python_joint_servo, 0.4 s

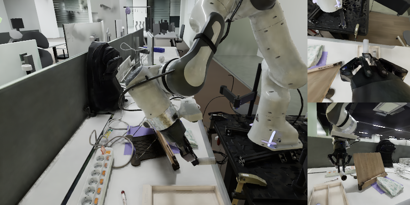R joints -7 28 38 -115 1 108 26, 378 278 176, -56 0 -83, -7 100 4, 21. Camera 488 801 604, 4 -92 -40, -100 -5 0
arm.servo_j([-0.117, 0.492, 0.658, -1.999, 0.010, 1.890, 0.462])
arm.gripper.move(0.021)

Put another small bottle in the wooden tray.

arm.servo_j([-0.029, 0.651, 0.598, -1.954, -0.088, 2.005, 0.552])
arm.gripper.move(0.000)
